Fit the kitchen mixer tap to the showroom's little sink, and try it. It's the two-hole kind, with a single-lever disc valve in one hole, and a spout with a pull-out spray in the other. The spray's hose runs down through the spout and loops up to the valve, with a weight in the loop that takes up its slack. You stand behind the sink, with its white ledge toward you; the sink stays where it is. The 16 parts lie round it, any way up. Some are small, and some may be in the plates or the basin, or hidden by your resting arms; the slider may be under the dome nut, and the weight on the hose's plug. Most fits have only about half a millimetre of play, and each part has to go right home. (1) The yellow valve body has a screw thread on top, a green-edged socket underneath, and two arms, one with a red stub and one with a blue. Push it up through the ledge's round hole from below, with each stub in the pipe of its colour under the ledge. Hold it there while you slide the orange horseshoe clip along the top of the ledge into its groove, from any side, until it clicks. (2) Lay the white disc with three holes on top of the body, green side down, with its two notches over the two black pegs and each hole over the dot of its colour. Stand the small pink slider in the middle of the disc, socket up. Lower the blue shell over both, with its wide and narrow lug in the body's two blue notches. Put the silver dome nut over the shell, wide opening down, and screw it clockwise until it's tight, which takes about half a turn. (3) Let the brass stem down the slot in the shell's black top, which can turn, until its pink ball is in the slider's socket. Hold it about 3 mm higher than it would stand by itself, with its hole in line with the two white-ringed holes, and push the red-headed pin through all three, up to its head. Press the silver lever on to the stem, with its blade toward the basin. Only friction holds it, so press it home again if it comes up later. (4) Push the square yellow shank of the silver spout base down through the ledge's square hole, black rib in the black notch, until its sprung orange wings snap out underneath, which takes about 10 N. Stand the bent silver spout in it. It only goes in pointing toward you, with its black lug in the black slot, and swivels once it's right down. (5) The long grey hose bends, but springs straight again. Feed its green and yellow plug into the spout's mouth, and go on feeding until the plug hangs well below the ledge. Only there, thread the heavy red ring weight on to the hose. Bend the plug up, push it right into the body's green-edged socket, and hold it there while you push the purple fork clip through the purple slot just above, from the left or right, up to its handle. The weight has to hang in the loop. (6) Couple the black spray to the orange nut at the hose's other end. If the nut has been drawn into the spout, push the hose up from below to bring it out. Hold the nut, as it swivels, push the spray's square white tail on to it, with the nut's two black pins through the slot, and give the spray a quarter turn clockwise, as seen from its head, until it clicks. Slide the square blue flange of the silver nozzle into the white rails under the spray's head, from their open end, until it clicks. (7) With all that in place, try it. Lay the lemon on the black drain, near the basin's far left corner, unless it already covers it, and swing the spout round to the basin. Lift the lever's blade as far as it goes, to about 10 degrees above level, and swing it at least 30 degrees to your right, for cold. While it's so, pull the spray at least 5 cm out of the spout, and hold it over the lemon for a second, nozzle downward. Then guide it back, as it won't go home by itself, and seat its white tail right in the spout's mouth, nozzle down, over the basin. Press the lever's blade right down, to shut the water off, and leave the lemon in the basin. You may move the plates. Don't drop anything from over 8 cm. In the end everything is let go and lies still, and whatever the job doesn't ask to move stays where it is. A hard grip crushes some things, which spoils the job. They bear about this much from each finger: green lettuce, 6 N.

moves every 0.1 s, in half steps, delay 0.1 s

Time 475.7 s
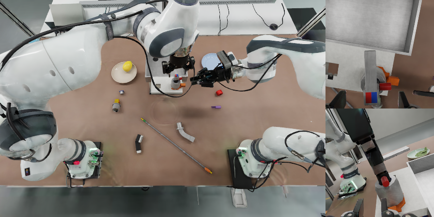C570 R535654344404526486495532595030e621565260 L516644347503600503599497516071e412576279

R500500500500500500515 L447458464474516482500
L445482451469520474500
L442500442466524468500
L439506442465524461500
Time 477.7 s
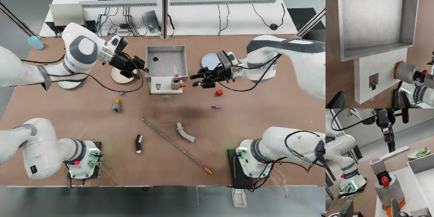C570 R535654343404526486495532595052e621565259 L475655353573568489569427504072e364565269

R505528475503506488500 L441538481507486492500
R509542461505510480500 L440540476506486494500
R510554448506512471500 L438542475508486495500
R511566434507514465500 L428550476508484495500
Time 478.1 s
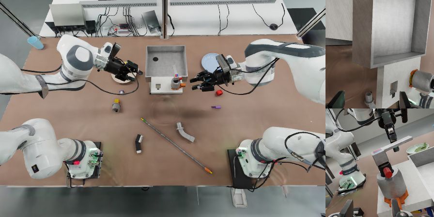C570 R534659340405529487497533594052e620566256 L466663355573568498568427505072e361565267

R512552442505512468500 L441538474505486496500
R516550442506514466500 L437540469504486498500
R521552442506516466500 L435542468505486499500
R521560438507518465500 L429550467507484500500
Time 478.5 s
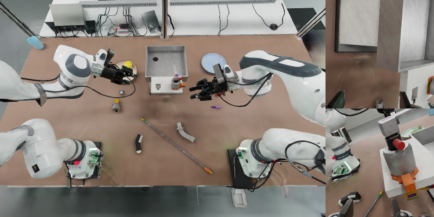C570 R534668332410542491505531595052e618568244 L457671356571570506569428506072e359565266

R519548449506514471500 L441540467505488499500
R520548447506514471500 L441542462504488500500
R522548448507516469500 L439544461504488500500
R521556442506518466500 L430552461505486503500
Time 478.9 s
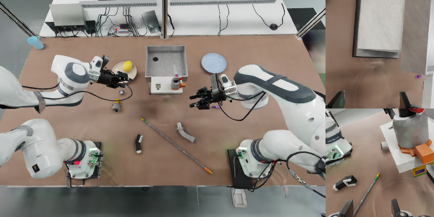C570 R535677323417555496514528595052e617573231 L448679355568572514572431508072e356566265

R519542453507514474500e535538414 L444540462503490499500e467508473
R520542451507514474500e541538420 L443542454502490501500e469508474
R520544451508516472500 L441544455502490504500
R521554445507516469500 L434552451505488508500
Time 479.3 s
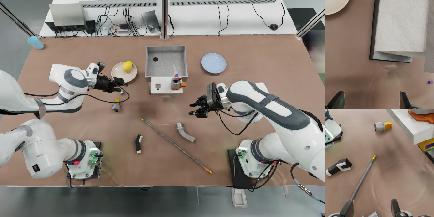C570 R537686315426567501523524594052e620577222 L439687353564574519574433510072e356566264

R518540455507514476500 L449540453504490505500
R518538455507512476500 L449542449503490507500
R520540456508514475500e536520463 L447544445502490508500
R519548449510516471500e533514473 L442552442501490510500
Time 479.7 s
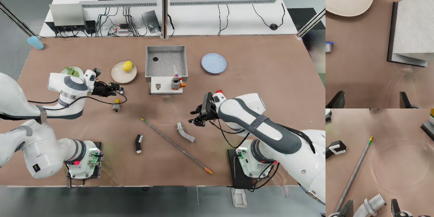C570 R538695307436577505530519593052e624580216 L430695349559577524577438512072e356566264

R514538457509512477500 L454544444500494507500
R509542450506512478500 L458544445498494508500
R507546450504514477500 L457548446498492511500
R503550448505514475500 L454554449498492511500
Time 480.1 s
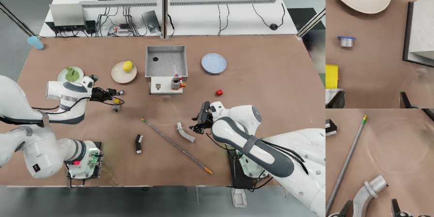C570 R541703299448585511537511592052e626581213 L423701344554580527580442514072e356566264

R500552442505512473500 L453560446496494514500
R499548443504510474500e477472542 L456562448496494514500
R497532463502508480500e475472546 L466550456495494513500
R496526472500508484500 L471546459496496511500
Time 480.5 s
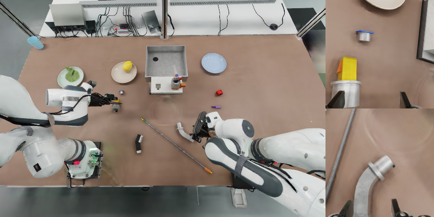C570 R543711291459590516543503590052e626582213 L418707340549582529582445516072e358565265

R495522478499508486500 L474542461495496509500
R495516485500506488500 L478534466496496507500
R492514486502504489500 L482530468495496504500
R491510488502504492500 L485528470495496504500
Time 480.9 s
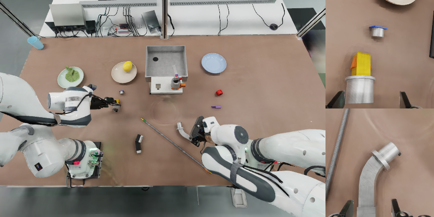C570 R543716286468593517546500589052e622580217 L414712337544585530585450517072e364565267

R492506490504504493500 L489524472
R491504492504502493500 L491522472
R491502492506502494500 L491522472
R490498497505502496500 L494518475
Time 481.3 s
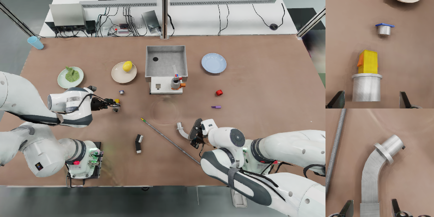C570 R544719283472594517548498588052e620580217 L413714335542586529586452518072e366564268

R491498499e494494510 L494518475497498501500
R490498501504502498500e492496509 L495518474
R490498501 L495518474
R488496500504502498500 L495516474
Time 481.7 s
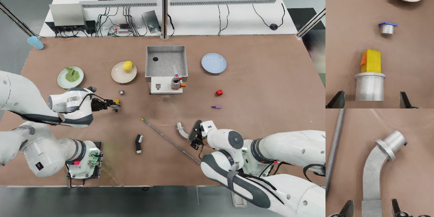C570 R544720282474595518548497588052e620580216 L412715335541586530586453518072e367564269

R488494500 L496516476
R488494500 L498514476
R488492500 L498514476
R489492503 L498512476
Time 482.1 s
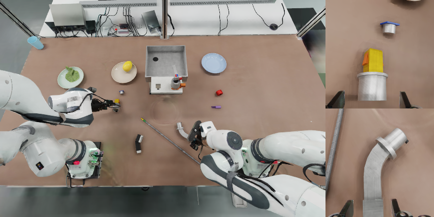C570 R544721282475595517549497587052e619581216 L411716335541586530586453518072e367564269

R488490504 L500512477
R488490504 L500510477
R487490506 L500510477
R487490506 L500510477
R487490506 L500510477
R488490504 L500510477
R488490504 L499510478
R489492503 L499510478
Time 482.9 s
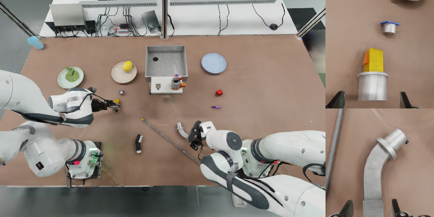C570 R544721282475595518549496587052e619581216 L411716334541586529586453518072e368564269

R492492502 L498510480
R493494503 L500508481
R493494503 L499508483
R493494503 L499506483
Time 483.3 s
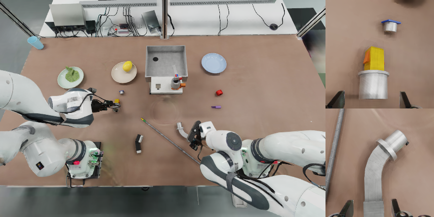C570 R544721282475595518549496587052e619581216 L411717334541586529586453519072e368564269

R493494503 L499506483
R495494501 L499506483
R495494501 L499506483
R496494500 L499506483
R496496500 L499506483
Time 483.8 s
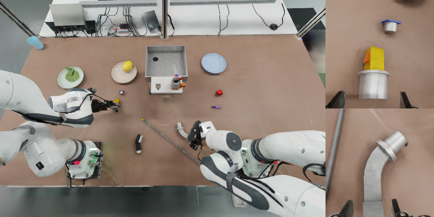C570 R543721282475595519549496587052e619581216 L411717334541586529586453519072e368564269

R496496500 L499506486
R496496500 L501502491
R496496500 L502500497
R496496500
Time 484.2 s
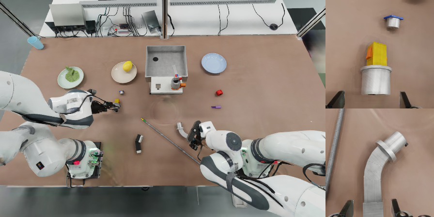C570 R543721282475595519549495587052e619581216 L411718332541587529586453520072e368564269

R497496498
hold
hold
hold
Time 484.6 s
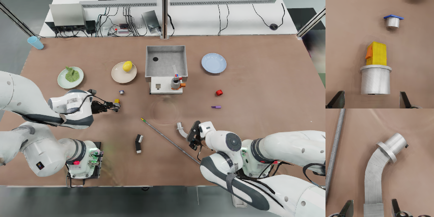C570 R543720282475595519549495587052e619580217 L411718332541587529586453520072e368564269

hold
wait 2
R496512502501500498500 L505510503
R491522507 L509520508502498501500
R488536509501498498500 L513534513
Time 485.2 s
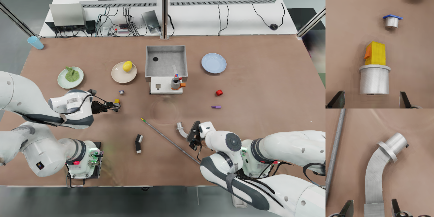C570 R543721282475595519549495587052e618580217 L412718331542586529585452520072e369564270

R485540514 L511542516
R485534517 L509540520500500504500
R486530520503494499500 L505538522
R487530518504494500500 L505534522
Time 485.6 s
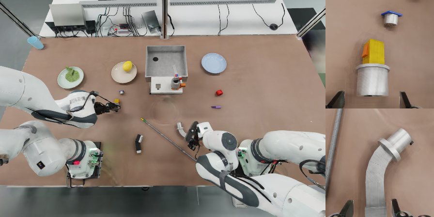C570 R542725282476596518549496587052e613582217 L414721332543585530585451519072e374565274

R489526514504494500500 L503526518
R489526514505494499500 L504524516502500504500
R491526515505494499500 L504522516
R491526515504496500500 L505520515
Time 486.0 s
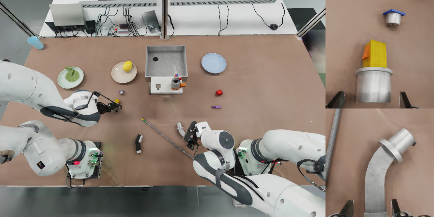C570 R540727282477596517549496587052e610585215 L415725333542585531585451519072e378566278

R491524515506496501500 L503518514
R491522515506496501500 L503516514
R492520514504494500500 L502516513
R493520515504494500500 L502514513
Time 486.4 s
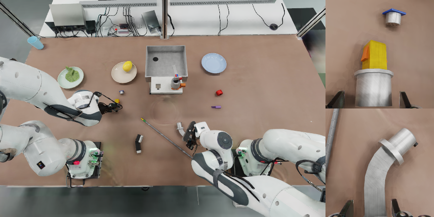C570 R540729283477596518549496587052e608587214 L416726334542585531585451519072e381566280

R493518515504496500500 L501512510
R495516513504496500500 L501510510
R496516511 L499510509
R496514511 L499508509
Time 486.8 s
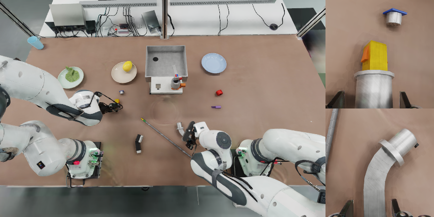C570 R539729283477596518548495587052e608588213 L416727334542585531585451519072e382567281

R496514511 L499508509
R497514512 L499506509
R497514512 L499506509
R498514511 L499506509
R498514511 L499506509
R498514511 L499506509
R498514511 L500506507
R498514511 L499506506
R496512514 L499506502
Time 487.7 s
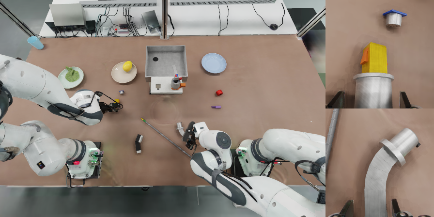C570 R539730283477596517548495588052e607589212 L416727335541585531586452519072e383567282

R496508514
R497504512
R499502509
R499500506
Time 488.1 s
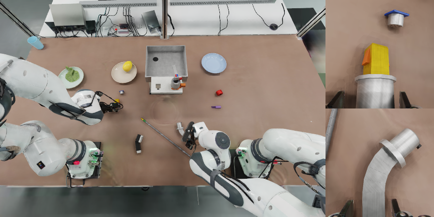C570 R539731284477596519546494588052e607591210 L416728335541586531586452519072e384567283

R500498504
R500498504
R500498504
R500498504
R500498504
R500498504
R500498504
R500498504
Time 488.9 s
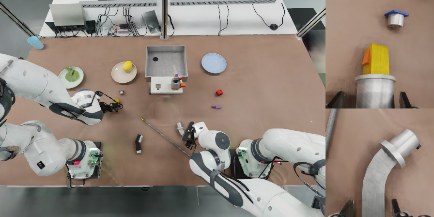C570 R539731284477596519547494588052e606592209 L416728335541586531586452519072e384567283

R500498504
hold
hold
hold
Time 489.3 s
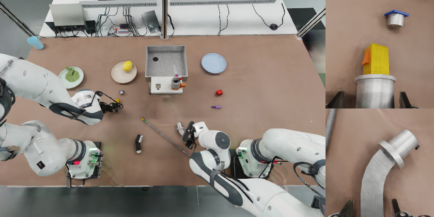C570 R539731285477595519547494588052e606592209 L416728335541586531586452519072e384567283

hold
hold
hold
hold
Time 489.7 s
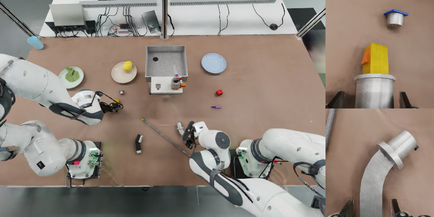C570 R539731285477595519547494588052e606592209 L416728335541586531586452519072e384567283

hold
hold
hold
hold
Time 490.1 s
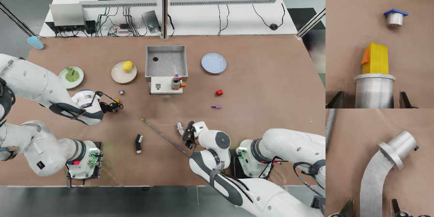C570 R539731285477595519547494588052e606592209 L416728335541586531586452519072e384567283

hold
hold
hold
hold
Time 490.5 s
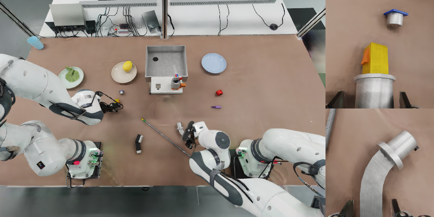C570 R539731285477595519547494588052e606592209 L416728335541586531586452519072e384567283

L499498502
L501498503500498500500
hold
hold
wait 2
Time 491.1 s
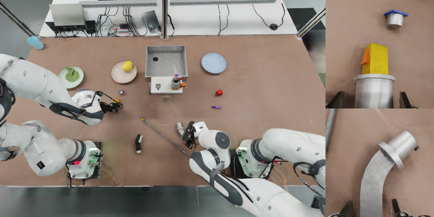C570 R539731285477595519547494588052e606592209 L416728335541586531586452519072e384567283

hold
hold
hold
hold
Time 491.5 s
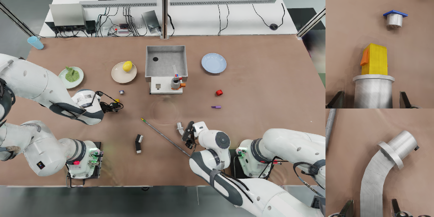C570 R539731285477595519547494588052e606592209 L416728335541586532586452519072e384567283

hold
hold
hold
hold
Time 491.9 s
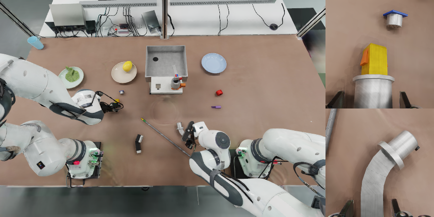C570 R539731285477595519547494588052e606592209 L416728335541586532586452519072e384567283

hold
hold
hold
hold
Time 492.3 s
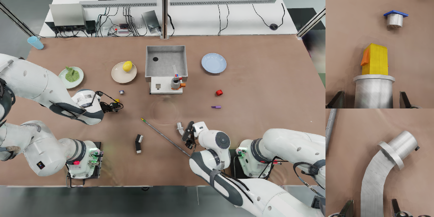C570 R539731285477595519547494588052e606592209 L416728335541586531586452519072e384567283

R503500499
R504502498
hold
hold
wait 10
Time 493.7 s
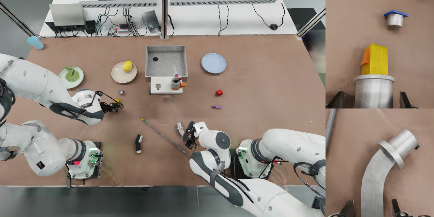C570 R539731284477595519547494588052e607592209 L416728335541586531586452519072e384567283

hold
hold
R499500502499500502460 L500498500499500497460
R499500502499500502460 L500498500499500497460
R499500502500500500460 L500498500501500498460
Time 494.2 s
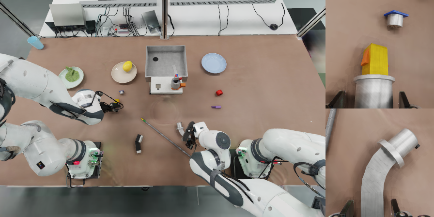C570 R539731284476595519547494588043e607592209 L416728335541586531586452519063e384567283

R499500502500500500464 L500498500500500500460
R499500502500500500469 L501498498500500500460
R499500502500500500469 L501498498500500500460
R499500502500500500469 L500498500501500498460
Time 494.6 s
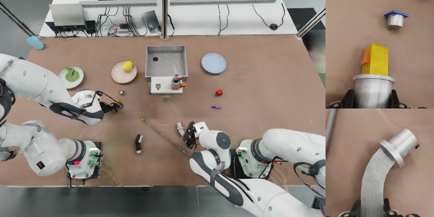C570 R539731284476595519547494588031e607592209 L416728335541586531586452520049e384567283

hold
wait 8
L504498498
L504498498
hold
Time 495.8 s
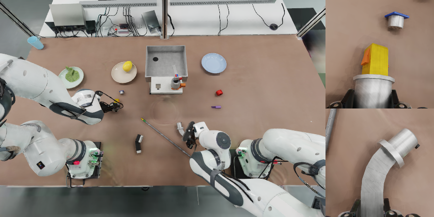C570 R539731284476595519547494588031e607592209 L416728336541586532585452520049e384567283

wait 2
L502478497
L501456498
R499486502 L507428509500502496490
R497472501 L511406516501500491490
R497458501 L519392523501500487490
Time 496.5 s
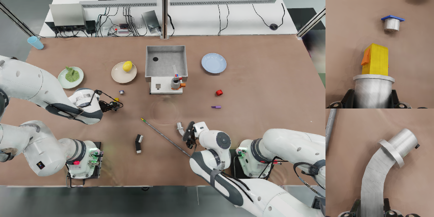C570 R539731285476595519547494588031e607592209 L416724337541585532585451520049e380566279

R500460496 L514410515502498489490
R492430490493510508490 L524402533503498483490
R482402487486520515490 L536394552503496476490
R476402486482524522490 L545396562502496473490
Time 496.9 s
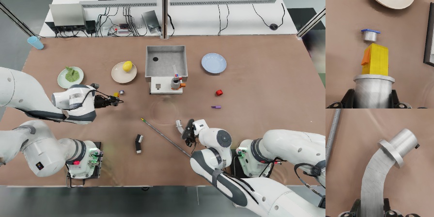C570 R536724288474594521547494588031e610589210 L420711341548582532581445520049e368564269

R479420480477526523490 L546402563502496473490
R487448483476524521490 L548408564501498475490
R493470489481520512490 L541430552501498482490
R490472494483522513490 L543432554500498481490
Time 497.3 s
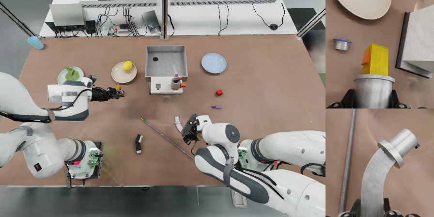C570 R531711287464592516555507583031e619580218 L426698348559574533572434520049e358565265

R484466495484524516490 L548430552500500481490
R478458494483526517490 L556422559498502480490
R482466491486522515490 L544432552499500483490
R482468491484522516490 L546428551499500483490
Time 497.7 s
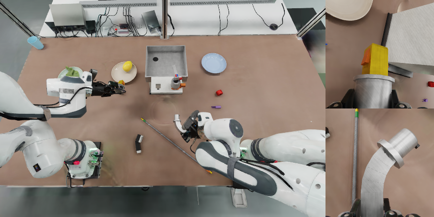C570 R529706288459590513561516578031e621576223 L432692352565569531566428521049e355566264

R480466495483524517490 L550424549497502482490
R476460497480526518490 L558416551493504480490
R480470498482522515490 L547428547495502485490
R480468495479522515490 L548426545493502484490
